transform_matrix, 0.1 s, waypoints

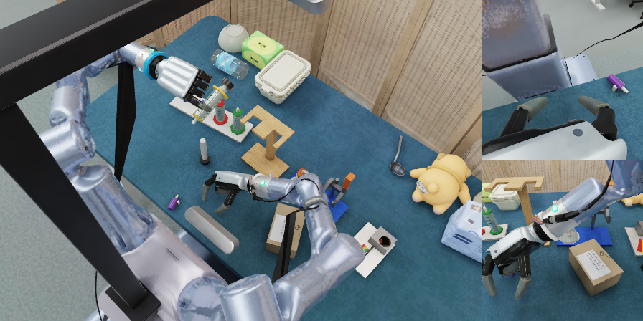R 218 103 86, -82 3 -58, 18 96 -20, 44, tips 3 67 132, 5 133 140, -7 87 84, -25 86 81, -44 91 80. L 326 209 317, 23 -63 -74, -19 -78 60, 29, tips -1 67 136, 1 121 144, 11 83 87, 29 84 82, 48 90 80. Camera -112 -302 1196, 38 34 -86, 67 -74 0
right matrix: -0.549 0.176 -0.817 0.218 0.266 0.964 0.029 0.103 0.793 -0.201 -0.576 0.086; gripper: 0.044; thumb: 0.003 0.067 0.132; index: 0.005 0.133 0.140; middle: -0.007 0.087 0.084; ring: -0.025 0.086 0.081; little: -0.044 0.091 0.080
left matrix: 0.954 -0.193 0.231 0.326 -0.005 -0.777 -0.629 0.209 0.300 0.599 -0.742 0.317; gripper: 0.029; thumb: -0.001 0.067 0.136; index: 0.001 0.121 0.144; middle: 0.011 0.083 0.087; ring: 0.029 0.084 0.082; little: 0.048 0.090 0.080

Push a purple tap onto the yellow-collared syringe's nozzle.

right matrix: -0.720 0.084 -0.689 0.197 0.155 0.987 -0.041 0.130 0.676 -0.136 -0.724 0.076; gripper: 0.051; thumb: 0.003 0.068 0.132; index: 0.005 0.132 0.140
left matrix: 0.953 -0.195 0.233 0.327 -0.007 -0.780 -0.625 0.209 0.303 0.594 -0.745 0.318; gripper: 0.000; index: 0.001 0.120 0.143
